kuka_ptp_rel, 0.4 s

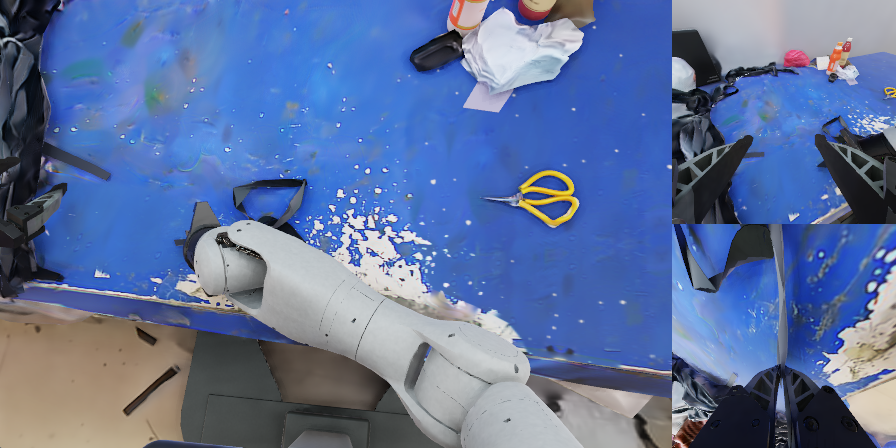R joints -60 -94 15 -64 155 -32 -31, 345 252 29, 28 51 -81, -89 -17 -42, 3. L joints 105 -74 -141 -114 15 36 -82, 357 404 265, 76 -30 -58, -38 -92 -1, 82. Camera 121 -17 902, 31 3 -95, 10 -100 0

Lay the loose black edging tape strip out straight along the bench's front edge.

R: PTP_REL {A1 3.18, A2 5.95, A3 -1.68, A4 -12.33, A5 0.04, A6 -2.34, A7 -7.85}
R: GRIP(0.0)
